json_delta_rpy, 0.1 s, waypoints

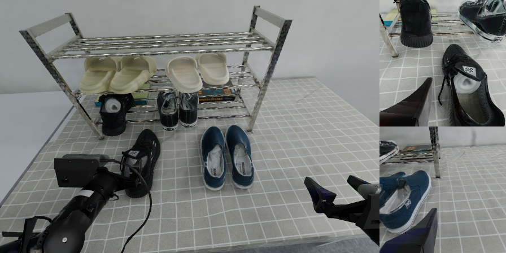R 169 -295 139, 93 -1 -36, -1 -100 -1, 100. L 256 234 130, 91 -7 -42, -8 -100 0, 98. Camera 15 43 504, 70 -1 -71, -4 -100 -2

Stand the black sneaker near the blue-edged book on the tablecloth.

{"left": {"position": {"x": 20.8, "y": 19.2, "z": 20.0}, "rotation": {"roll": 0.1, "pitch": -2.5, "yaw": -1.1}, "grip": 1.00}}
